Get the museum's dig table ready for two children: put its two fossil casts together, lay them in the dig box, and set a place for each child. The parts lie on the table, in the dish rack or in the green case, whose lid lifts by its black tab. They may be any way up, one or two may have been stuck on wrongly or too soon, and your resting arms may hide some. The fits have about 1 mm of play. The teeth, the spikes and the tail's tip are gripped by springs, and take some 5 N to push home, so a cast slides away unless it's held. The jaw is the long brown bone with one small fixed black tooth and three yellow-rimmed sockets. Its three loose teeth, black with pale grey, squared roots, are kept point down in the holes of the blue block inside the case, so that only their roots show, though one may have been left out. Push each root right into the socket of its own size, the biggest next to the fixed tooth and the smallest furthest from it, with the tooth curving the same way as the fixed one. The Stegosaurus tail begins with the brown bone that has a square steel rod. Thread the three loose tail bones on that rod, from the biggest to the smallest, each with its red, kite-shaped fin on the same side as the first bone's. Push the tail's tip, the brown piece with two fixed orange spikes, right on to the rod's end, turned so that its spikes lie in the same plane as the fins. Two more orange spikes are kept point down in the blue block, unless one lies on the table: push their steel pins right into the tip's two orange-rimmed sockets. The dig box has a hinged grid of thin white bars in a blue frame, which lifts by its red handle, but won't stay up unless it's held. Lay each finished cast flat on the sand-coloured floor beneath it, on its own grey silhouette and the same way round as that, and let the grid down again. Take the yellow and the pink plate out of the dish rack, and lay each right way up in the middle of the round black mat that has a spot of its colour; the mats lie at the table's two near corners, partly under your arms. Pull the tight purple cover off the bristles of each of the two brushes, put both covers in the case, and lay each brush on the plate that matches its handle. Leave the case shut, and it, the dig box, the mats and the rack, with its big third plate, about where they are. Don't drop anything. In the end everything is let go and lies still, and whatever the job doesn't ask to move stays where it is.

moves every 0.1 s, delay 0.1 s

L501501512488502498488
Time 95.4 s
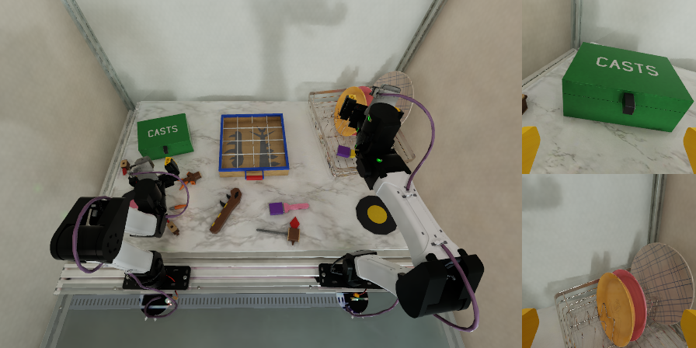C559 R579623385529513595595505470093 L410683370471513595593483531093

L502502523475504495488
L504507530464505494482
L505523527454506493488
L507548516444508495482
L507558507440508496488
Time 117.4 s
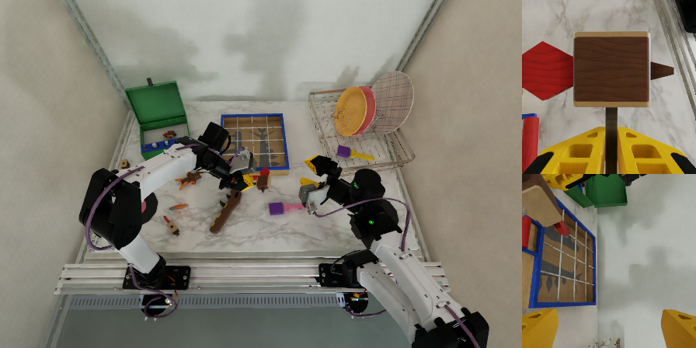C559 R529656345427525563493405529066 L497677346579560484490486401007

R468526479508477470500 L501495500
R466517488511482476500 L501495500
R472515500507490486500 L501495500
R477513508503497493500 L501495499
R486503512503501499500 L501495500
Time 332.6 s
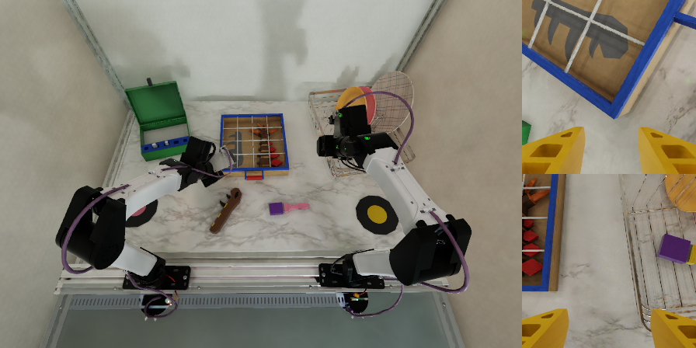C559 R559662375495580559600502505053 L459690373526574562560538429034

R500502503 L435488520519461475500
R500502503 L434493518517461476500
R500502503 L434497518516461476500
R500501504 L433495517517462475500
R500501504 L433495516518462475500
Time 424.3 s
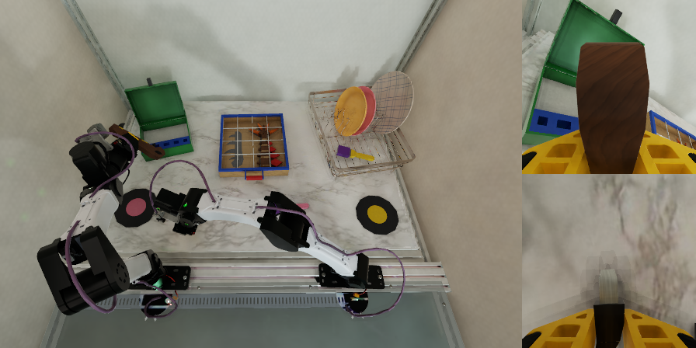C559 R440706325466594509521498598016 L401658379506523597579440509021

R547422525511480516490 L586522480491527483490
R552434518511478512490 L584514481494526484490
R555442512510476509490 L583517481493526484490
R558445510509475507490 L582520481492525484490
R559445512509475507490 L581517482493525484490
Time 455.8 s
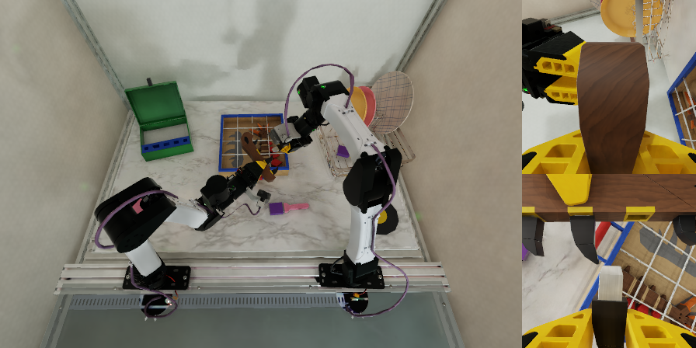C559 R518665375446584492449475582019 L505669361572499569485597518021

R500481487500500504490 L507497506505498500490
R500482487499500503490 L507497506505498500490
R499482490500501503490 L504504503503500502490
R498480493501502503490 L502510500500502504490
R498480493500501503490 L502509499500502504490
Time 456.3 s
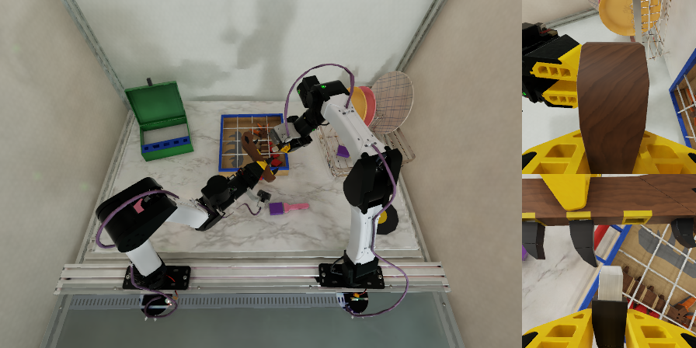C559 R517665375446584493449474582019 L506669361572499569483597519021

R498480493501501503490 L502509500500501503490
R499482492500501503490 L503509499500501503490
R500486490499501503490 L502509499500501503490
R499486490499501503490 L502509500500501503490
R500486490498501503490 L502509500500501503490
R500486489498501503490 L502509500500501503490
R499486489498501503490 L502509500500501503490
R499486490499501503490 L502509500500501503490
R500486490499501503490 L502509499500501503490
R500486490499501503490 L503508499500501503490
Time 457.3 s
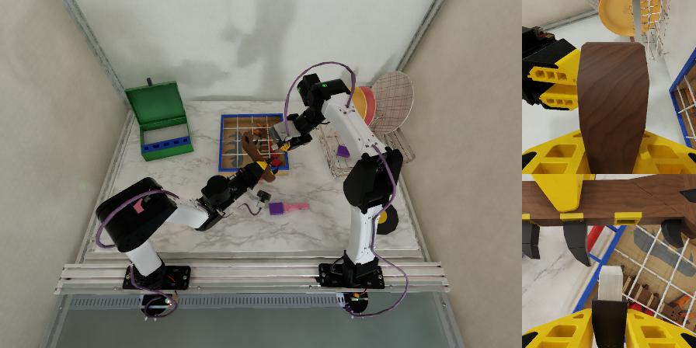C559 R517663376445584495450472582019 L506670361572499569482596520021

R500486489498501502490 L502508500
R500486489498501502490 L502508500
R496486485 L501508500
R492486480499501501490 L502507500499500501490
R488497484499500498490 L501507500
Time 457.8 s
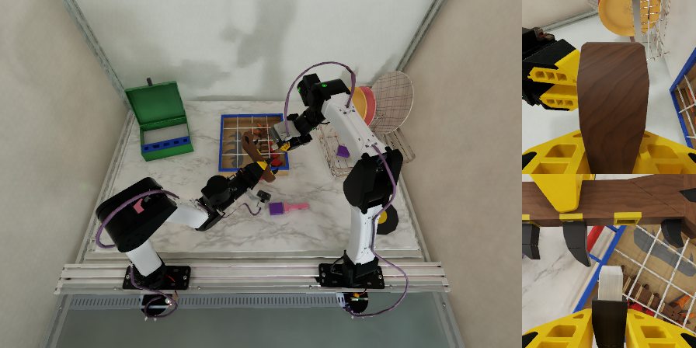C559 R517663375445584495450473582019 L506670361572499569482596520021

R485507488499500496490 L501507501
R486509494500500495490 L501507501
R488511497501501495490 L501507501
R488513498501501495490 L501507501
R487516499500501494490 L501507501
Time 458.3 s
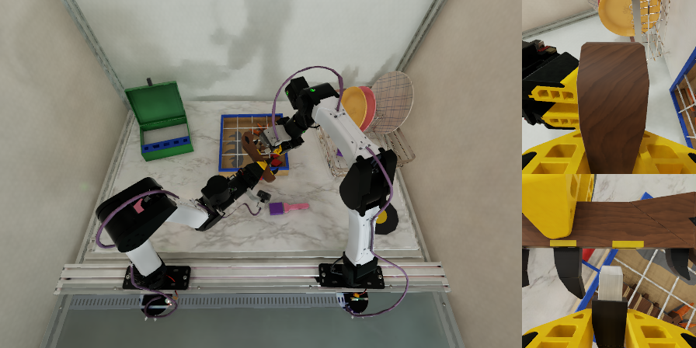C559 R510666374450587497447472580019 L506670361572499569482596520021

R492514498499500496490 L501507501
R496510497499499497490 L500506501
R500505497498501499490 L501506501
R501502495497501499490 L501507501
R500499498499502500490 L501507501
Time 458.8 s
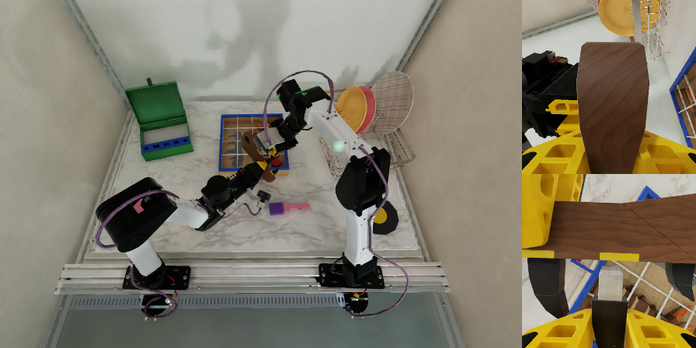C559 R508669375453588499445472579019 L506670361572499569482596520021

R499496501500502501490 L501507501
R498496501 L501507501
R499496499 L501507501
R499496498 L501506501
R499496498 L500506501
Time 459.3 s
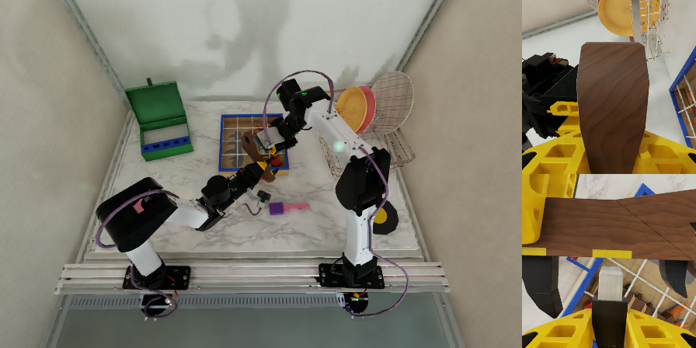C559 R508669376453588500446471579019 L506670361572499569482596520021

R499496498 L500504501
R499496498 L500503501
R499497498 L500503501
R500497497 L500502501
R500497497 L500502501
R500497497
R500497497
R500497497
R500497497
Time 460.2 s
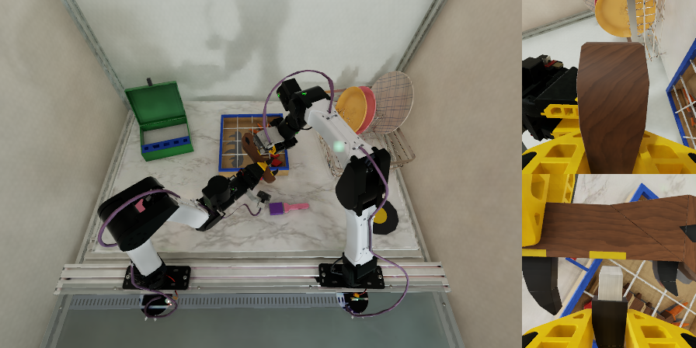C559 R508668376453588501446471579019 L506671361572501569481596519021

R500497497
R500497497
R499497498
R499498498
R500499497
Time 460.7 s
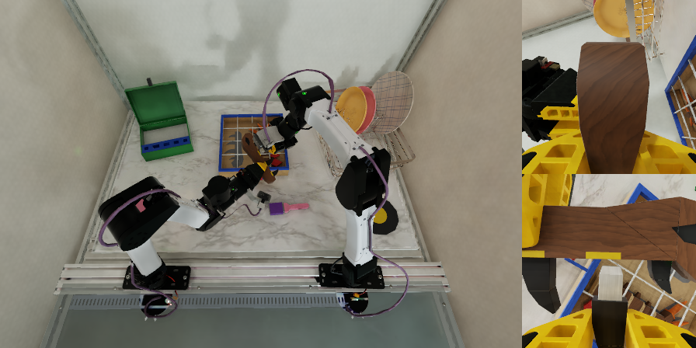C559 R508668377453588501447470579019 L506672361572501569481596519021

R500500497
R500500497
R499506491495499501490
R499512486492499502490
R499511486492498502490
R499510487493497502490
R499505491495498502490
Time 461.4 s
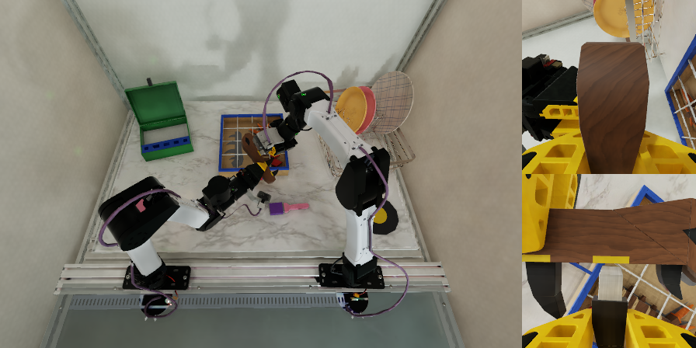C559 R507669375452588499447472580019 L506672361572501569481596519021

R499505491495499501490
R501503496498500500490
R503500500501500498490
R503500500
R503500500
R502500500
R502499499
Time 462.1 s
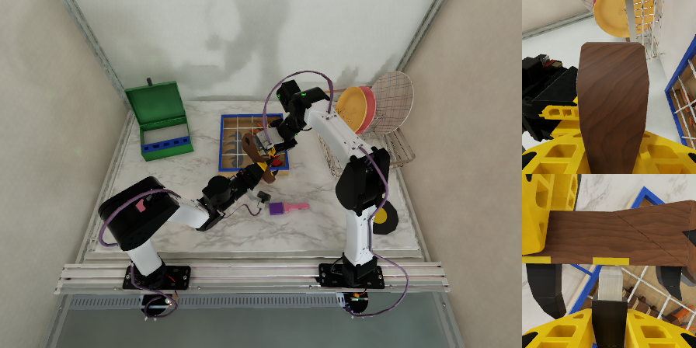C559 R507669375452588499447472580019 L506672361572501569481596519021

R502500499
R502500499
R502500499
R502500499
R501500499
R502500499
R501500498
R501500498
R501500498
R498500497
R494500496500498500490
R492499494
R490499492500497500490
R493500494
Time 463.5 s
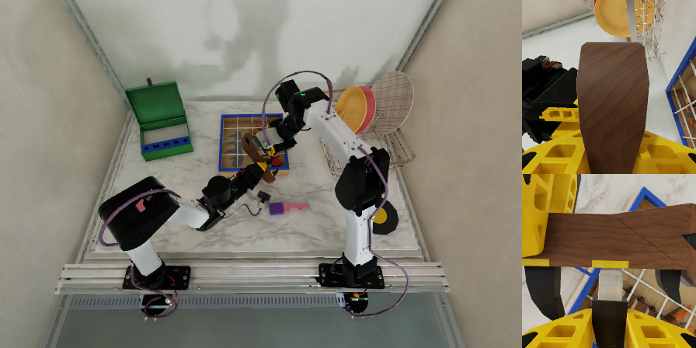C559 R507669375453588499446472580019 L506671361572500569481596519021

R496500496
R497500498
R498500498
R498500498
R498500498
R498500498
R498500498
R498500498
R498500498
R498500498
R498500498
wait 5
R493499495498498503490 L502501499
R487498492496497506490 L503500498500502500490
R477494482494494510490 L506500496500504500490
R469490473491492513490 L510500493499506500490
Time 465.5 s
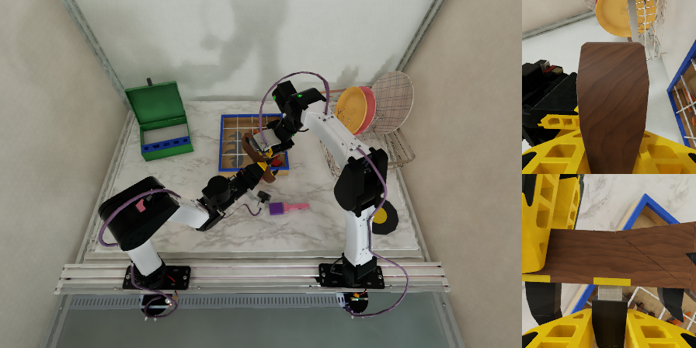C559 R505669374452588498445472578019 L506671361572500569481596520021

R463487466489491516490 L513502491499508500490
R457483460487490518490 L517503488498510501490
R458484460487490518490 L517503489498510501490
R459484461488489518490 L516503489498510501490
R480493482494495509490 L507502495499504500490
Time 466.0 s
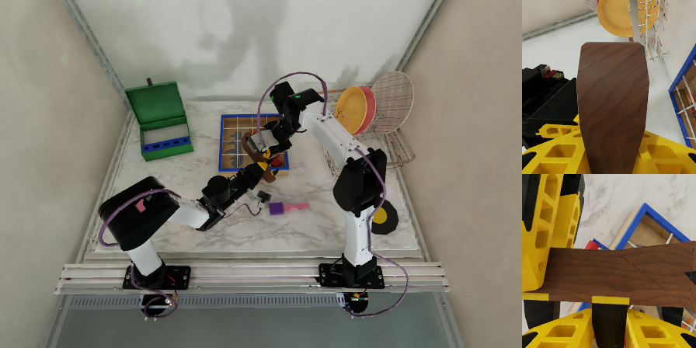C559 R503669373451587497445472579019 L506671361573499569481596521021

R502502503500501501490 L498501502499499500490
R501502502 L498501501
L499501501
hold
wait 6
R499498499
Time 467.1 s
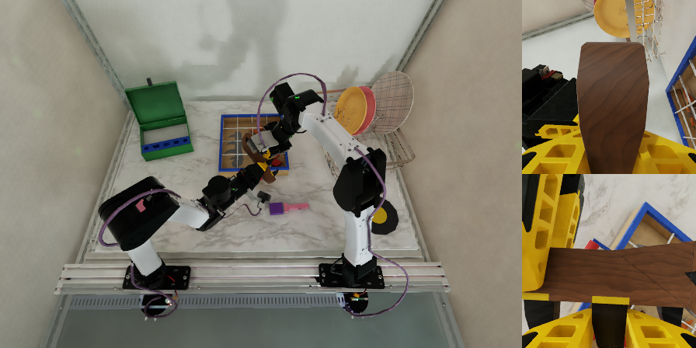C559 R503670373451587496445472579019 L506671361572501569480596519021

R499498499 L500498499
R499498499 L500498500
R499497499 L500498500
R500497499499500501514 L500498500
R500498499499500501513 L500498500
R499497499499500501511 L500498500
L500498500
R502499501 L500497499
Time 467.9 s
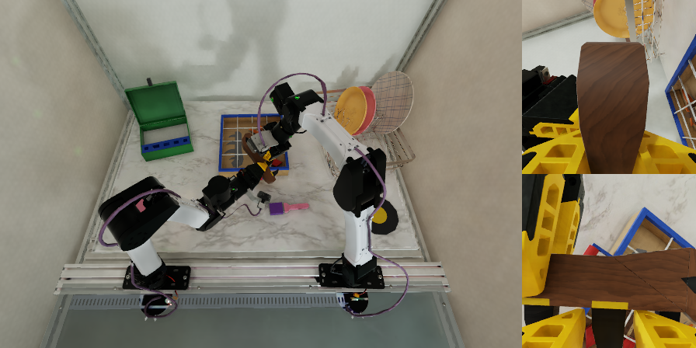C559 R502669372449586495445472579031 L506672361572501569481596519021

R503499501 L500497499
R518487508502500499500 L500493499502500497490
R534475513503499500500 L500489499503500496490
R536470513505498498500 L500489500503500496490
R537474510506498494500 L500490500503499496490
R520481494505496493500 L496495497495501496490
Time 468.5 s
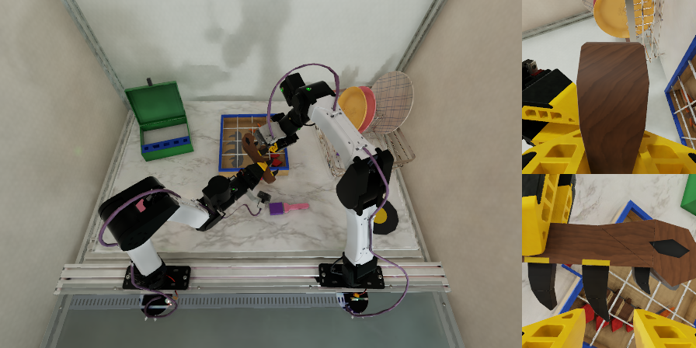C559 R508661377447585501447466577031 L506672361572501569481596519021

R507483484505494493500 L493501494488502497490
R503485485506494493500 L485501489476502494490
R501482488509495493500 L478500483466502492490
R502482493510496494500 L475495483461501489490
R503484497511497494500 L476497484457501488490
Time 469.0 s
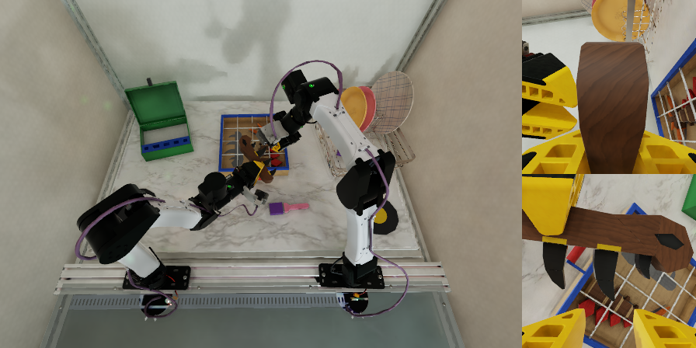C559 R508659374448586499442466574031 L502667359573507568490600500021

R503484497511498495500 L477510484453500490490
R503484497511499495500 L478517484451499491490
R502483496511499495500 L480516485451495490490
R502484497511499495500 L480514486452492490490
R501486499511499495500 L479512490453486490490
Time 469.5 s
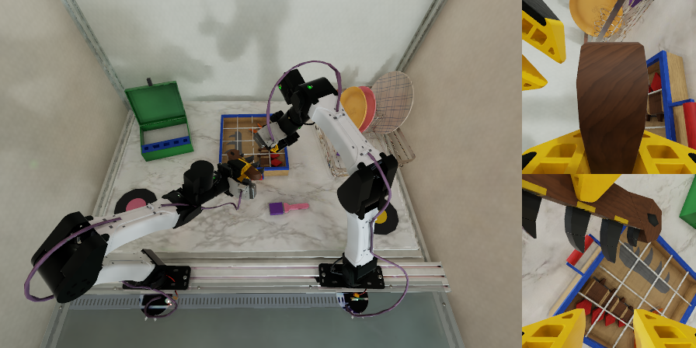C559 R506656371450587502438463569031 L493667356572532561509584447021

R501487499510500495500 L477511494455481491490
R501484501511500495500 L479516493454480493490
R500480501513500496500 L481520492452481494490
R500476502514500497500 L480519492453480494490
R499473503515500498500 L480519491453479494490
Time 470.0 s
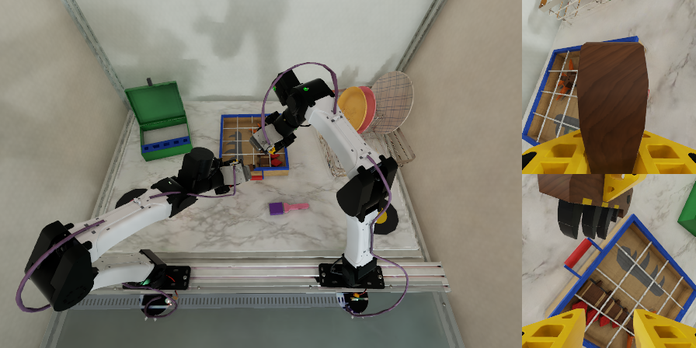C559 R503655369452587504436461566031 L487669356564552556531550419021

R498476505514499497500 L481520489453479493490
R498480506513499496500 L481518488453479493490
R497487507512499495506 L482515487453479493490
R498497506509498493506 L482513487454479492490
R500500504507498492509 L483512485454479492490
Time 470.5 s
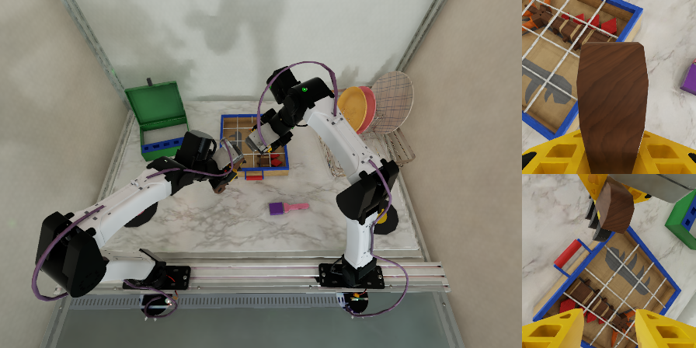C559 R500651368452587509434457561035 L480671358556571543558504419021

R501499503506498491506 L483512483453480492490
R501500504506499491509 L484511482453480491490
R500502504506499491507 L485509481453480491490
R501504504505499491510 L485508479452480490490
R500502506506498491506 L487506479452480490490
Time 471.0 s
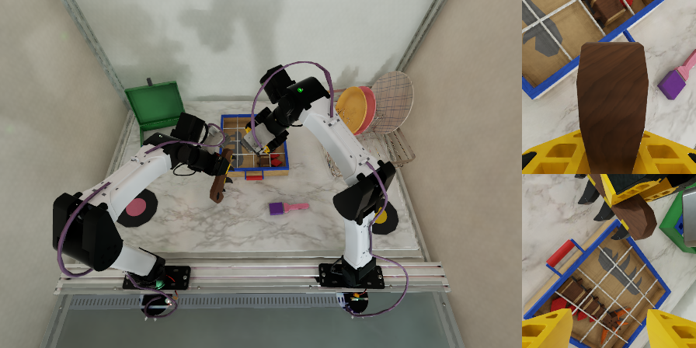C559 R497649368453587512431455556052 L472673361555581522577461450021

R502503507505499492500 L491505477462487492490
R505504506504500492500 L497504475473493494490
R508505504503500492500 L501502474482499496490
R508505505503501492500 L502501477486500497490
R507505505503501493500 L502501480488501497490
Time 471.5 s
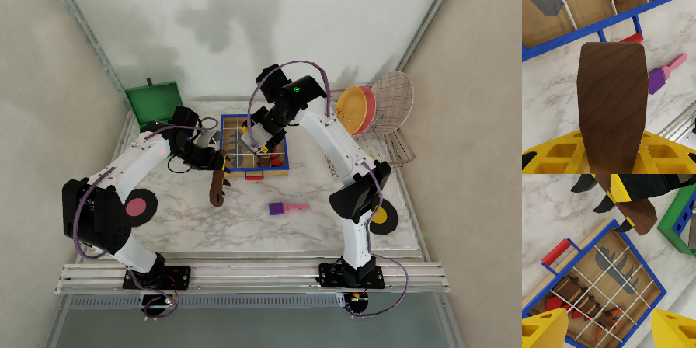C559 R496648368454588513430455555054 L470674360557582511580448471021

R507505505503501493500 L502500481489501497490
R507505505503500493500 L501500482490502498490
R507505505503500493500 L501501482490502498490
R506505505503500493500 L501501482490502498490
R506505505503501493500 L501501482490502498490
